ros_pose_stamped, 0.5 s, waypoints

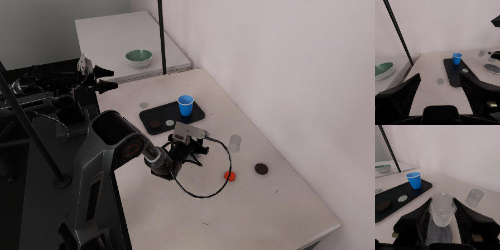R 407 -62 88, 75 62 -25, 64 -77 2, 44. L 184 294 165, 97 0 -26, 0 -100 0, 94. Camera 142 -600 702, 29 67 -69, 92 -39 0
right_pose: {position: {x: 0.4069, y: -0.0622, z: 0.0880}, orientation: {x: -0.741, y: -0.276, z: -0.578, w: 0.202}}
right_gripper: {position: 0.0443}
left_pose: {position: {x: 0.1842, y: 0.2944, z: 0.1652}, orientation: {x: -0.793, y: 0.003, z: -0.610, w: 0.000}}
left_gripper: {position: 0.0938}

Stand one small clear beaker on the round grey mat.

right_pose: {position: {x: 0.4033, y: -0.0632, z: 0.0549}, orientation: {x: -0.743, y: -0.276, z: -0.576, w: 0.198}}
right_gripper: {position: 0.0299}
